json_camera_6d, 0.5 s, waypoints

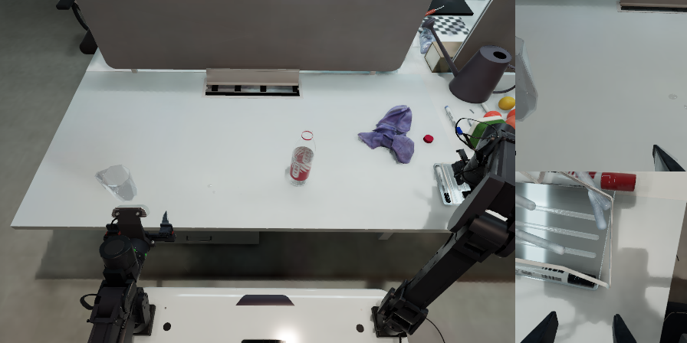R 577 50 869, 26 45 86, 6 88 -47, 36. L -286 116 810, 0 -60 80, 100 -1 0, 88. Camera 841, 1 -56 -83
{"right": {"position": [0.577, 0.050, 0.869], "rotation": [0.965, -0.170, -0.199, 0.057, 0.878, -0.475], "gripper": 0.036}, "left": {"position": [-0.286, 0.116, 0.810], "rotation": [-0.011, -0.796, -0.605, 1.000, -0.011, -0.003], "gripper": 0.088}}

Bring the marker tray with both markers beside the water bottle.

{"right": {"position": [0.606, 0.063, 0.892], "rotation": [0.983, -0.006, -0.186, -0.103, 0.811, -0.576], "gripper": 0.031}, "left": {"position": [-0.286, 0.116, 0.810], "rotation": [-0.011, -0.796, -0.605, 1.000, -0.011, -0.003], "gripper": 0.088}}
